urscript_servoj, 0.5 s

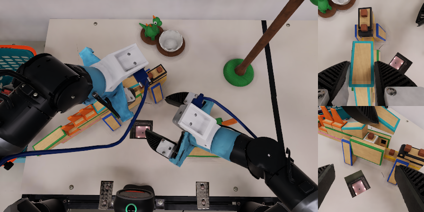R joints 28 68 -33 83 27 -99, 243 -24 162, 42 76 -50, 87 -49 1, 82. L joints -38 89 -82 2 64 22, 313 65 192, 36 -23 -91, -81 -55 -18, 31. Camera 117 -22 690, 28 1 -96, 1 -100 0
servoj([0.4898, 1.1876, -0.5744, 1.4456, 0.4689, -1.7248]) # right
rq_move(32) # right
servoj([-0.6642, 1.5446, -1.4358, 0.0326, 1.1138, 0.3808]) # left
rq_move(171) # left

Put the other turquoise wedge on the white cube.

servoj([0.4859, 1.2051, -0.5834, 1.4559, 0.4754, -1.7341]) # right
rq_move(29) # right
servoj([-0.6659, 1.5421, -1.3954, 0.0367, 1.0777, 0.3783]) # left
rq_move(255) # left
